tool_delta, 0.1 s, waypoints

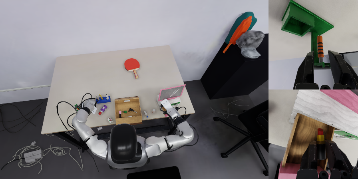R 253 976 447, 9 82 57, 79 -40 46, 15. L -413 977 456, -63 76 17, -26 -1 -97, 23. Camera 1051, -1 84 54, 100 1 0

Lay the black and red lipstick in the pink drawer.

R500499501500500499513 L501500500500500499501
